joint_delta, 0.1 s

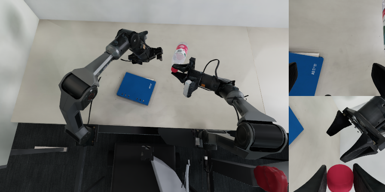R joints -2 81 -30 -81 -59 -23, 291 -121 225, 48 82 -30, 45 5 89, 31. L joints -35 113 -97 -19 59 -28, 359 -11 186, 12 -41 -90, 0 -91 42, 98. Camera -41 15 878, 29 0 -96, 3 -100 1

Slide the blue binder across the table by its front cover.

R429473486457492651490 L462508542570475449501
